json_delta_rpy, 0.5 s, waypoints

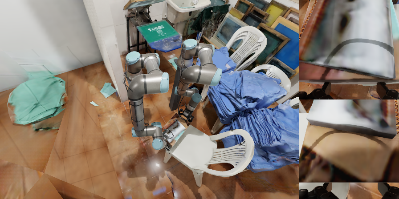R -431 -73 -302, -16 34 -93, 87 49 3, 88. L -575 182 -299, 21 -33 -92, -87 -49 -2, 88. Camera -914 440 999, 52 -19 -83, -34 -94 0

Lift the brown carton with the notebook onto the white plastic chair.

{"right": {"position": {"x": -23.7, "y": -19.0, "z": 6.1}, "rotation": {"roll": 0.5, "pitch": 0.7, "yaw": 0.9}}, "left": {"position": {"x": -24.9, "y": -28.4, "z": 2.3}, "rotation": {"roll": -0.7, "pitch": -0.2, "yaw": 1.2}}}
